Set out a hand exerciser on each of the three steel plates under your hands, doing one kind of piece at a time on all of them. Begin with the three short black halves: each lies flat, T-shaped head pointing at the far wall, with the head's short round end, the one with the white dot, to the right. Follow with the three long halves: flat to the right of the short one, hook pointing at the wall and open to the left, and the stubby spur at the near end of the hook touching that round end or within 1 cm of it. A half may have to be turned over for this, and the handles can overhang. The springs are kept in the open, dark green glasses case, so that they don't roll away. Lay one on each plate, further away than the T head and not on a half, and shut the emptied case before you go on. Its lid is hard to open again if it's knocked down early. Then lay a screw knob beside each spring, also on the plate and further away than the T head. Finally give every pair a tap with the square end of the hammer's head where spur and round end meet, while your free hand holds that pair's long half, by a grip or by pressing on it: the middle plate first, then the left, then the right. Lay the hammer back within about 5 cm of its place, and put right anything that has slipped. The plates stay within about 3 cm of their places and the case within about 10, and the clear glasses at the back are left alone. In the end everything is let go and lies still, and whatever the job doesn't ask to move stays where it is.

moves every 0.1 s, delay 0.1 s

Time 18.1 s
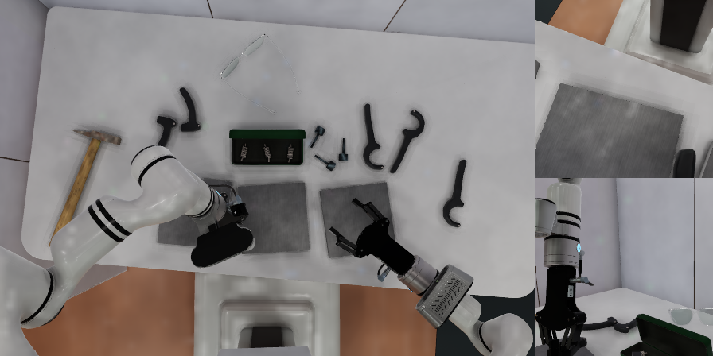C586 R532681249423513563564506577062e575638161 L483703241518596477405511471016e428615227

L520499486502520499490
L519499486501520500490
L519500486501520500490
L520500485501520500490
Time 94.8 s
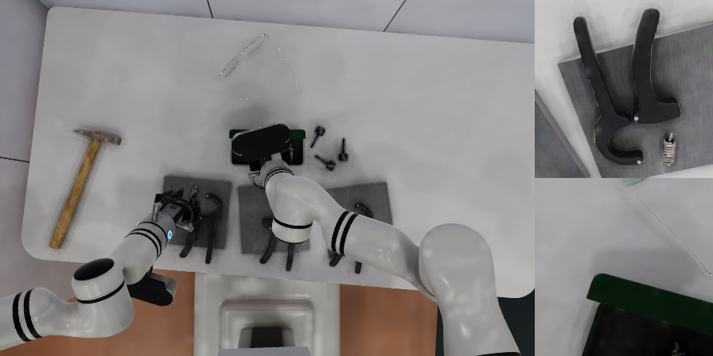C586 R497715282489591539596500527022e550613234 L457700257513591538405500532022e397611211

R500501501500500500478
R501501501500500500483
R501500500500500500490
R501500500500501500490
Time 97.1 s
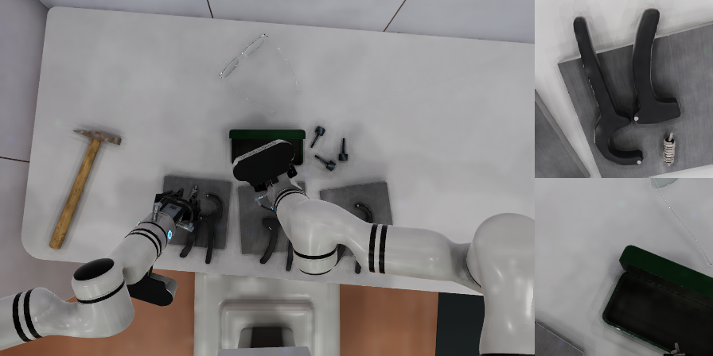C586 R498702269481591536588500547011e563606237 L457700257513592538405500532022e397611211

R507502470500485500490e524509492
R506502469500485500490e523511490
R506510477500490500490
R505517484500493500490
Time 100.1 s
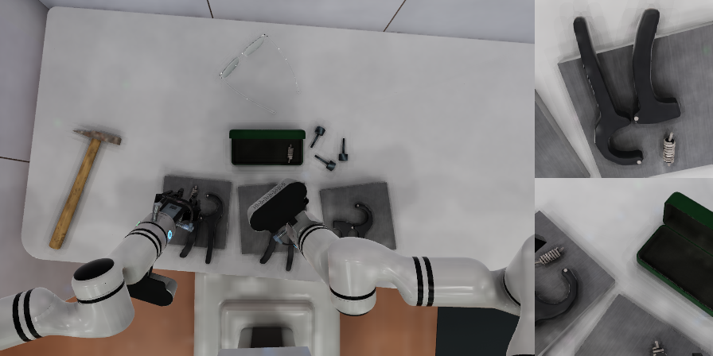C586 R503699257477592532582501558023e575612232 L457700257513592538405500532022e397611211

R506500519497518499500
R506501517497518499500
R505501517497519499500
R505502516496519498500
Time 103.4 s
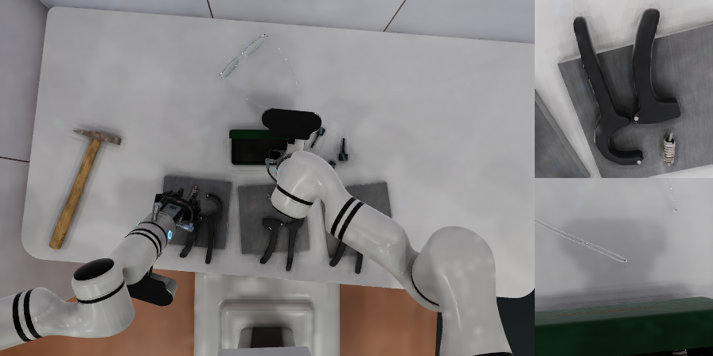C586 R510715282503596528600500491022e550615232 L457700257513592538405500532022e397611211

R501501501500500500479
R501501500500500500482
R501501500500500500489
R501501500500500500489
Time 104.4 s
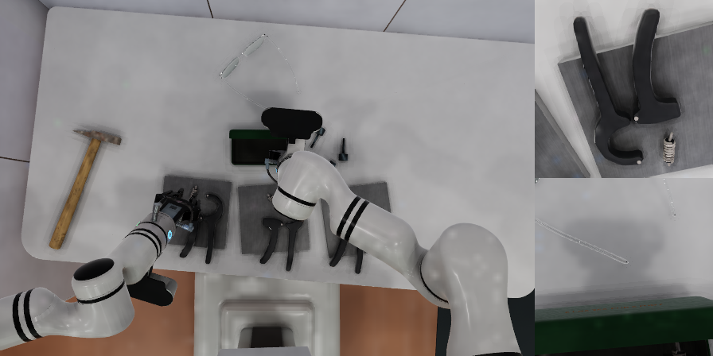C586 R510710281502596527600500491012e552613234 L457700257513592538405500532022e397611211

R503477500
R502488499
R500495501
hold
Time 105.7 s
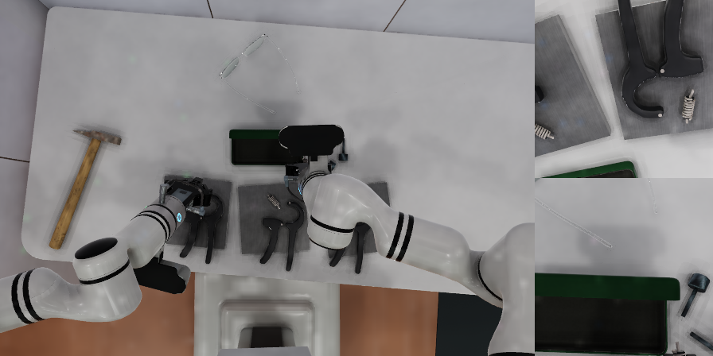C586 R518702273498595530600500507012e571610233 L465691264516592536404507525000e403607220

R531503481501488499490 L522493525498495497500
R532502483501487499490 L524497524498495497500
R530501483500487499490 L524500523498496496500
R531501482500488499490 L523501524499496495500
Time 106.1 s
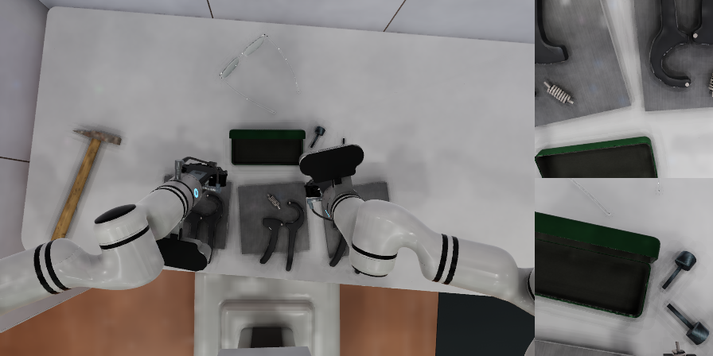C586 R527703266493595530597499524012e583609230 L473690273517592534402511519000e410607225

R530501482499488500490 L523501523499496495500
R530502481497488500490 L524501523499497495500
R524509486497492499490 L525500523499497494500
R517515489498495500490 L525500523499497494500
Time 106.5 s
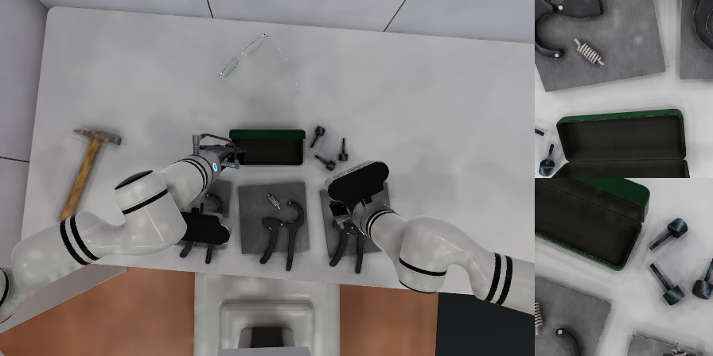C586 R539704258489596526591499542012e595605224 L483691283522592533403519513000e419608229

R507520494499497500490 L525499523499497493500
R504523498 L525498523500496493500e522504505
R498517499 L524498523500496493500
R498511498 L525499522499497494500
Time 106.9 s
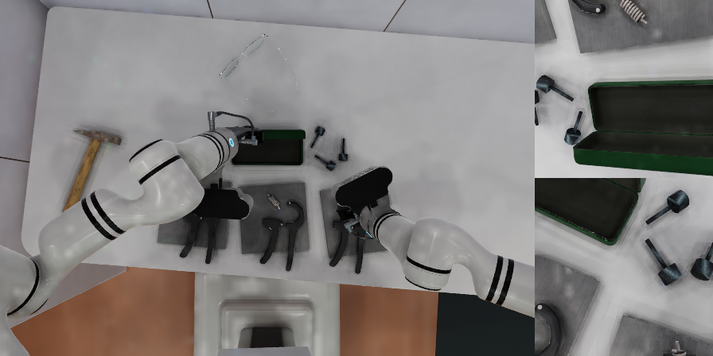C586 R541712256488596525590500544012e596607221 L492690292529590534404528508000e427608231

R499505500500500501514 L519498518499498495500
R500502499500500500513e502505495 L515497512500498496500
R500495499500500500511 L507499506
R500490499 L504499502
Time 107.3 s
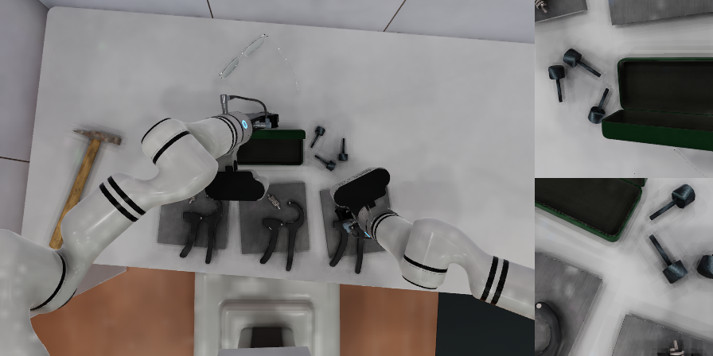C586 R541712256488596525590500544022e596608221 L498690297532588534406532506000e433608233

R501484499
R502482500
R502483500
R502486500
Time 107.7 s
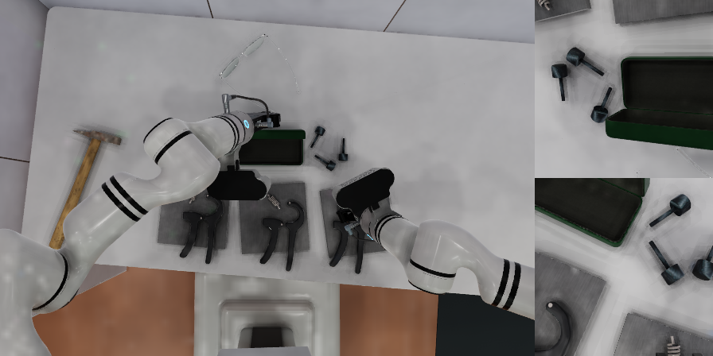C586 R541707255488596525590500544023e598605221 L498690297533588534406533505000e433608233

R502490500
R501492500
R501493499
R501493499
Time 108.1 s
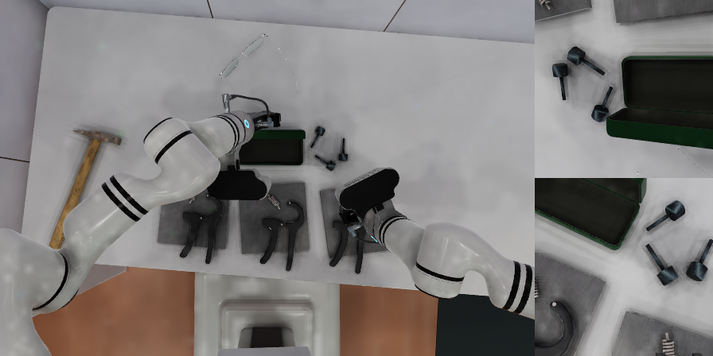C586 R541703255488596525590500544023e599602221 L498690297533588534406533505000e434608233

R501493499
R501493500
R501494500
R501497500
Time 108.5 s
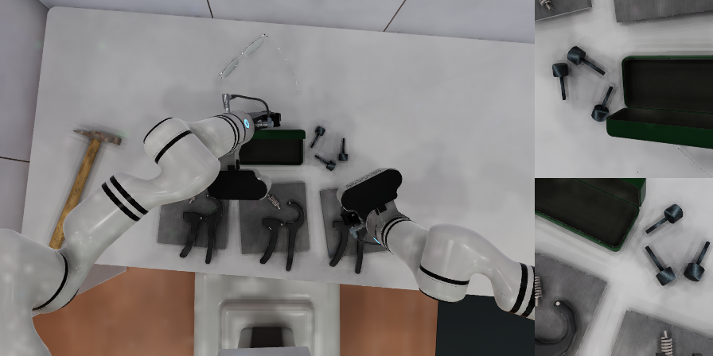C586 R542700255488596525590500544023e600601221 L498690297533588534406533505000e434608233

hold
hold
hold
R500501505501502502513 L500506500
R501502510502504504513 L499511500
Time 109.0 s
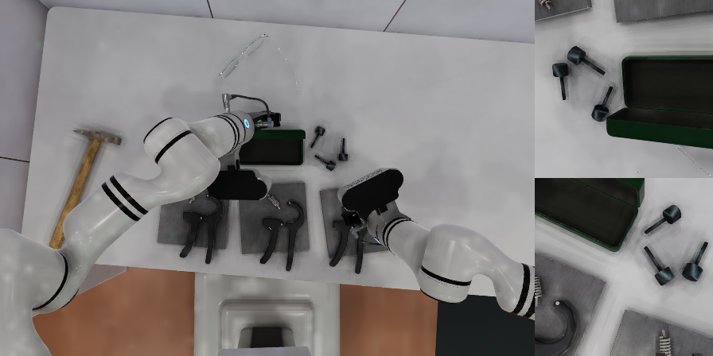C586 R541699255487596525590501544027e601601220 L498690298533588534406533505000e434609233

R503505518504509507509 L499519499
R503506523505512509500 L498525499
R502506521506514509500 L499522493
R500505518506514508500 L500516488
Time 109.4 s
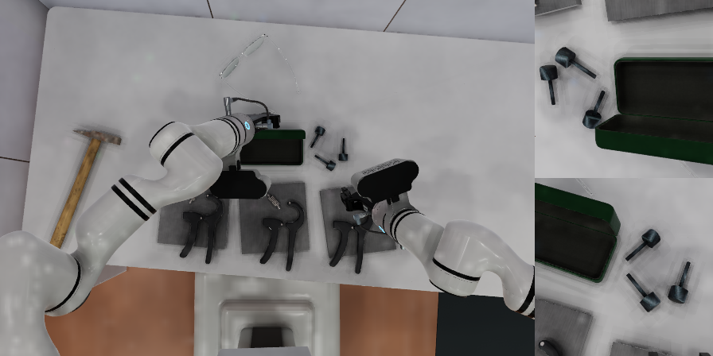C586 R543701264482592535595508529035e603605215 L498698297533588534406533505000e435612231

R498504513506514507500 L500509484
R497503511506515506500 L500505481
R496503506506515504500 L499503479
R496502505506515504500 L497503479
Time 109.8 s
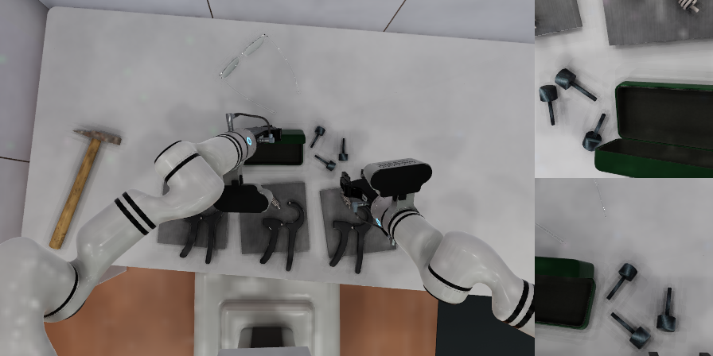C586 R542702269483587546598514511035e603613209 L499700291533588534406534505000e433614229

R496502502504512503500 L497502480
R498502501503508502500 L497501481
R498501500502504501500 L497502488
L497496494
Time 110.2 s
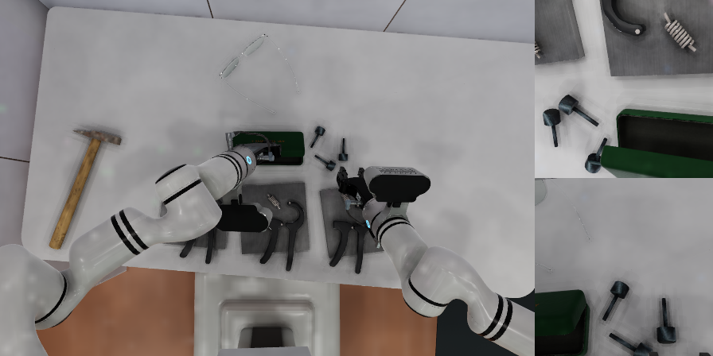C586 R541702271487584553598517497035e599621203 L499700283533588534406534505000e428617226

L497491496
L498490496
L498492498
L498496499
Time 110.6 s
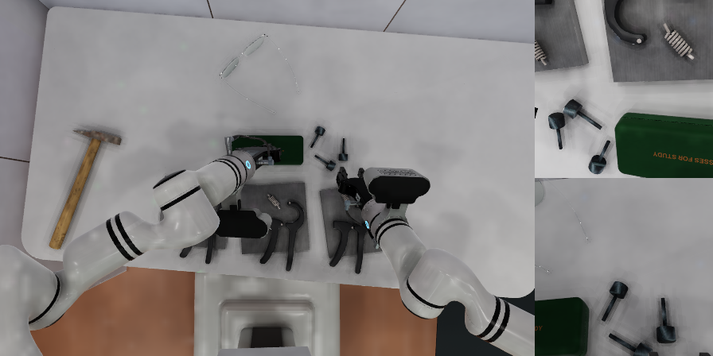C586 R541702270487584554598517497035e599622202 L499697282533588534406533505000e427616226

L498496499
L498495500
L498493500
L499493500
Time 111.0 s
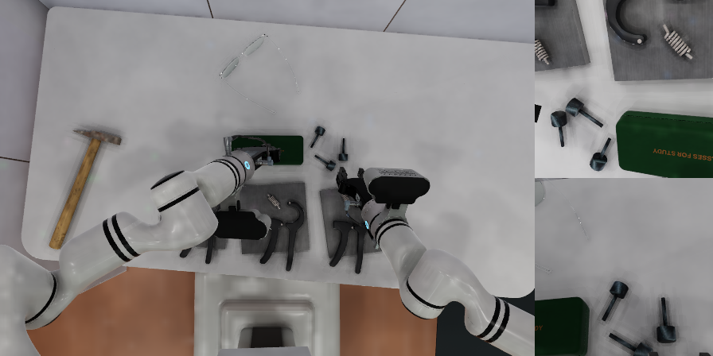C586 R541702270487583554598517497035e599622202 L498695282533588534406533505000e426615227

L500495500
L499498500
hold
hold
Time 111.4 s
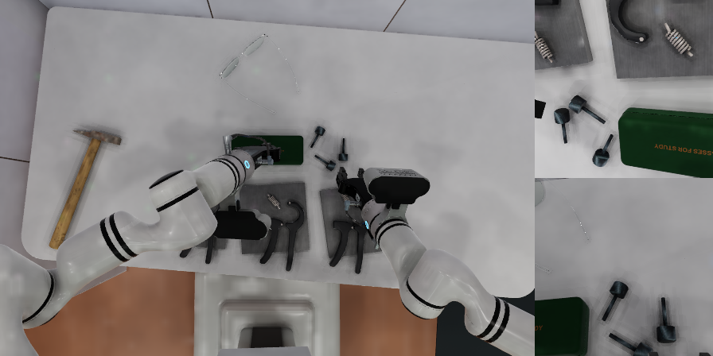C586 R541702270487583554598517497035e598622203 L498694282533588534406533505000e425615227

hold
R499502505 L493499499
R499505509 L488499498
R497509516 L477498497
R495512521 L471497496
R494512521 L466497496
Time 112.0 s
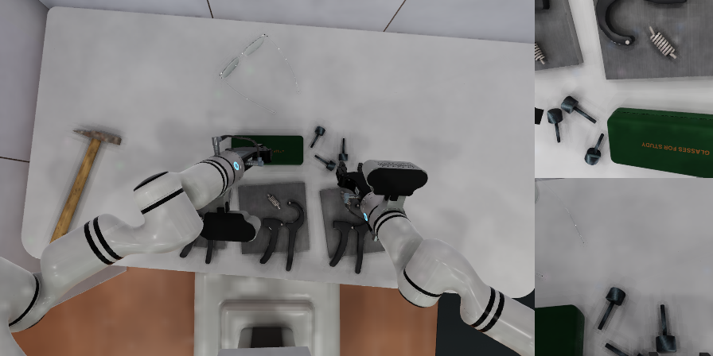C586 R542706276488584553599517496035e596622205 L491692281533588534406533506000e419614225

R494511518 L466496496
R495510510 L467496496
R496510505 L467495497
R497510501 L467496496
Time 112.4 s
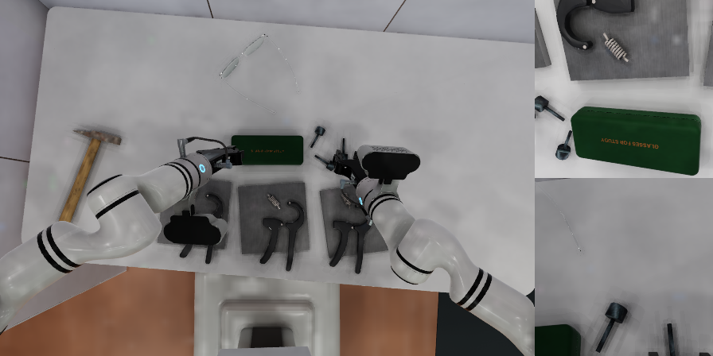C586 R540711281488584553598517496035e593624208 L478690279533588534406533506000e408612221

R499510501 L467496496
R499508500 L467496496
R500506499 L467495496
R499504500500499500489 L467495496
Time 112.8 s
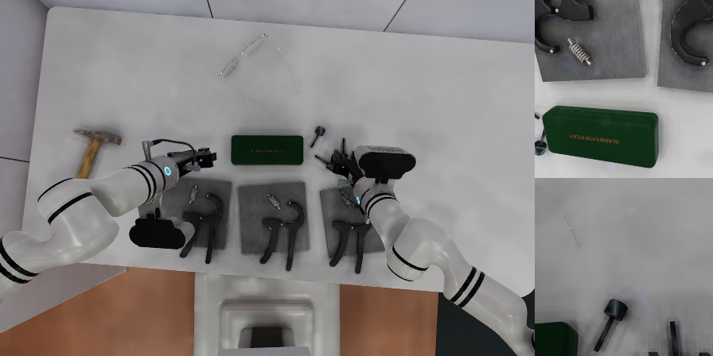C586 R540713281487583554598517496035e592625208 L465689278533588534406533506000e399609215

R500504500500500500489 L468496496e482495481
R501502500500500500467 L468496496e484496481
R500501500500500500474 L467496495
R501501500500500500482 L467496495
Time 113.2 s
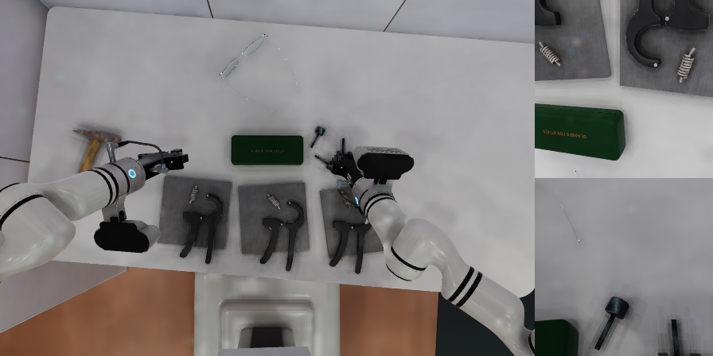C586 R540714281487583554598518497019e591625207 L452687277533588534406533506000e392605208

R501501500500500500482 L467495496
R501495500500500500482 L466496496
R501490500 L466496496
R501479499 L467496496
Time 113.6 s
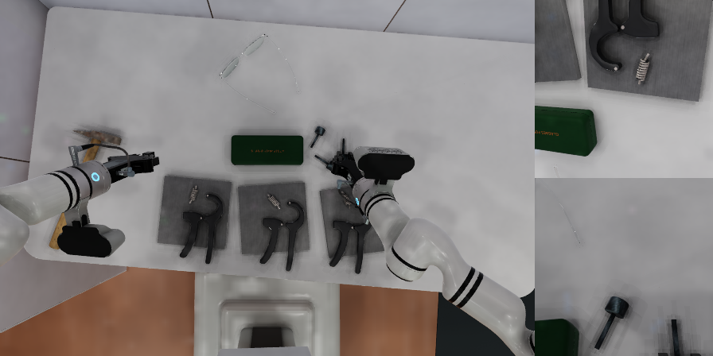C586 R540713280487583553598518497019e592624207 L440685276533588534406533506000e387602203

R502474497 L471496496
R502479499 L479498498
R504487498 L483498498
R502490498 L484498498
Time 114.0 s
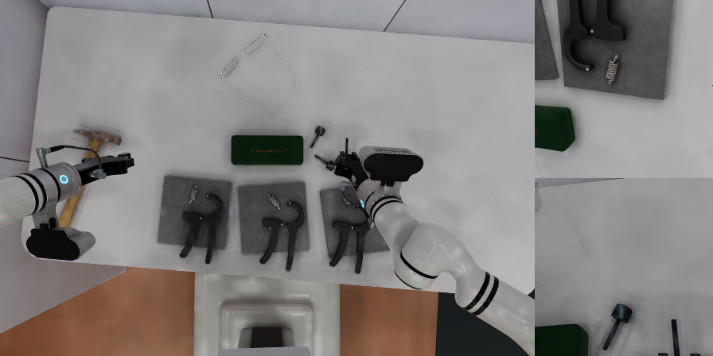C586 R540705279487583554598518497019e595622208 L431683275533588534406533506000e384599199

R501491498 L484499498
R501494498 L487500497
R501495499 L490500497
R501497499 L493500498
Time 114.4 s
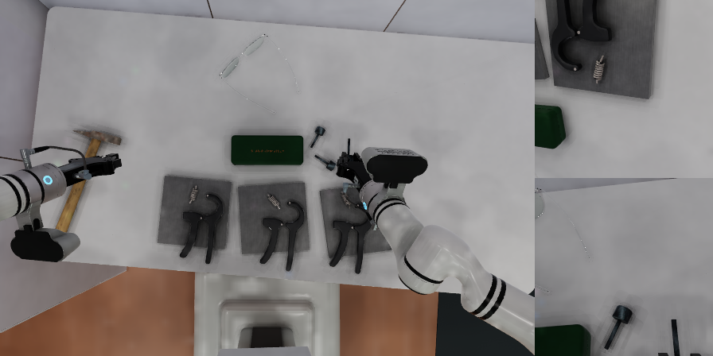C586 R540702278487583554598518497019e596620208 L426683275533588534406533506000e383598197

R500498500 L494500499
L493499499
L492499498
L492500498
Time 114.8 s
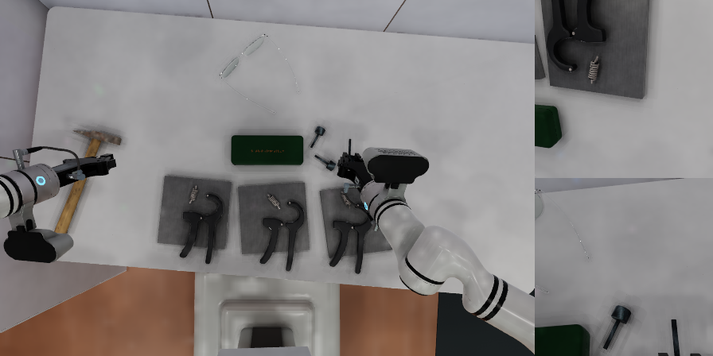C586 R541702278487583554598517497019e597620208 L424682274533588534406533506000e383598196

L494501498e501504497
L497501499
hold
hold
